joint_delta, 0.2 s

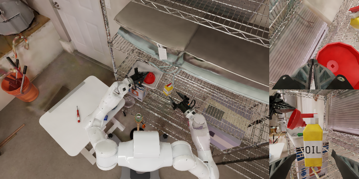R joints -115 -47 111 -118 45 10 29, 448 -241 221, 83 56 -4, 56 -83 -1, 74. L joints 40 -60 -50 -97 2 14 -35, 579 -36 338, 62 -76 -19, -54 -23 -81, 4. Camera -100 42 1297, 49 1 -87, 1 -100 -1

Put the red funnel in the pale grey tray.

R500500500500500500500501 L499488505512510494514496
